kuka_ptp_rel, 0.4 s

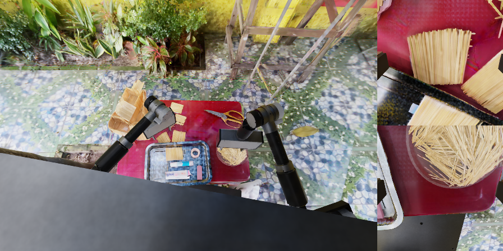R joints 112 -92 -119 -91 10 111 25, 398 -128 131, 0 0 -100, 11 -99 0, 82. L joints -87 -102 124 -94 12 99 -75, 445 203 48, 0 1 -100, 68 -73 -1, 82. Torso joints 479. Base. Head 10 66. Camera 145 14 880, 40 7 -91, 17 -99 0

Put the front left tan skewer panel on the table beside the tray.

R: PTP_REL {A1 0.20, A2 0.33, A3 0.42, A4 -0.10, A5 0.03, A6 0.16, A7 -0.15}
R: GRIP(81.7)
L: PTP_REL {A1 -0.54, A2 2.00, A3 1.50, A4 0.15, A5 -1.99, A6 -0.39, A7 -2.17}
